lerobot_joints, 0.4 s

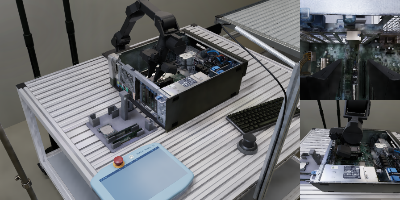R joints 15 129 124 -82 23 83, 449 50 139, 14 -36 -92, -93 -37 0, 33. Camera 1538 -273 873, -77 22 -60, 27 96 0
{"j1.pos": 14.7, "j2.pos": 129.2, "j3.pos": 123.8, "j4.pos": -81.9, "j5.pos": 22.9, "j6.pos": 82.7, "grip.pos": 39}

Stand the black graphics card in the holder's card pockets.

{"j1.pos": 11.7, "j2.pos": 129.7, "j3.pos": 122.2, "j4.pos": -78.6, "j5.pos": 22.8, "j6.pos": 79.5, "grip.pos": 40}
